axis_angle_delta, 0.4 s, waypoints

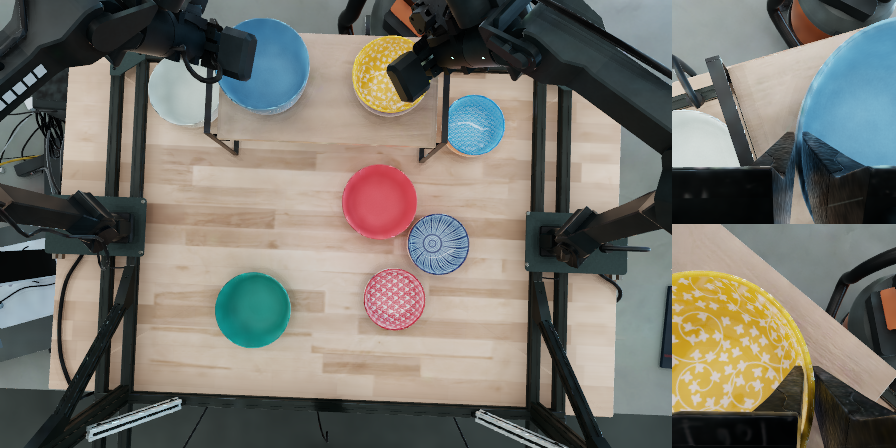R 304 -127 206, 35 38 -86, 66 -74 -6, 5. L 289 194 229, 33 -24 -92, -32 -94 13, 4. Camera 3 -6 799, 2 1 -100, 3 -100 -1

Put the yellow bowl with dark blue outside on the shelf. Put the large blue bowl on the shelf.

right position: 0.1 0.0 -1.1; rotation: 0.18 -0.98 0.00 0.5; gripper: 2.0
left position: 0.1 0.1 -1.2; rotation: 0.08 0.09 0.99 0.2; gripper: 2.0
